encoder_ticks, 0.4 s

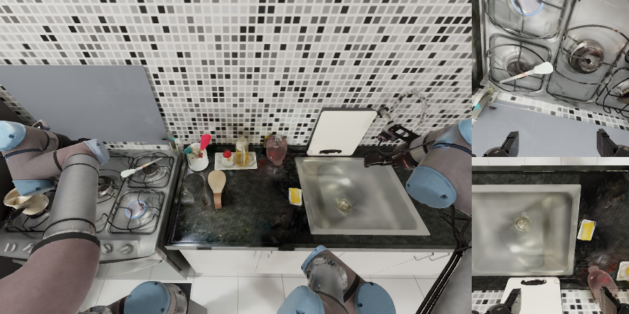R joints 45 -126 111 -95 -71 -41, 373 -397 451, 45 0 -89, 0 100 1, 87. L joints 118 -92 106 -137 -100 10, 487 682 387, 57 10 -81, -25 97 -6, 88. Camera -49 71 1006, 63 1 -78, 1 -100 0
2558,616,3316,971,1235,1578,87,3386,999,3252,486,912,2157,88

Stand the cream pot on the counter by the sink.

2558,616,3316,971,1235,1578,87,3581,1153,3226,344,830,2268,88
